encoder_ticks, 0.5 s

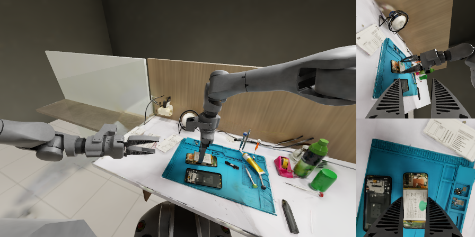R joints 11 -26 -110 -84 46 -57 48, 286 -82 38, 0 7 -100, 99 -14 -1, 58. L joints -24 71 153 -93 -124 24 -56, 211 132 166, 25 -94 -21, -22 -27 94, 75. Base. Camera -236 28 569, 86 1 -52, 1 -100 1
2168,1758,792,1091,2570,1398,2594,58,1774,2859,3788,988,633,2316,1408,75,0,0,2048

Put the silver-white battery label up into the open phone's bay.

2163,1758,788,1093,2565,1406,2593,54,1774,2859,3788,987,633,2316,1409,78,0,0,2048
